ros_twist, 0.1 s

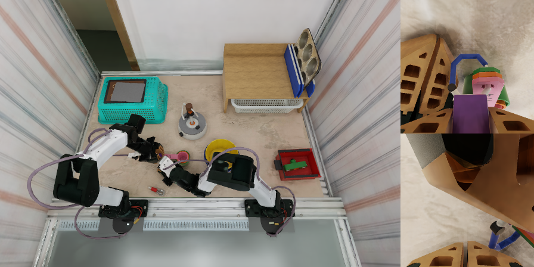R 176 161 16, 54 76 -37, 82 -58 0, 0. L 206 153 74, -6 -57 -82, 100 -9 -1, 21. Camera -168 -28 960, 48 1 -88, 0 -100 -1

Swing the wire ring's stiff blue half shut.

right_twist: {linear: {x: -0.023, y: -0.009, z: 0.004}, angular: {x: 0.00, y: 0.00, z: 0.00}}
right_gripper: {position: 0.000}
left_twist: {linear: {x: 0.000, y: 0.000, z: 0.000}, angular: {x: 0.00, y: 0.00, z: 0.00}}
left_gripper: {position: 0.000}
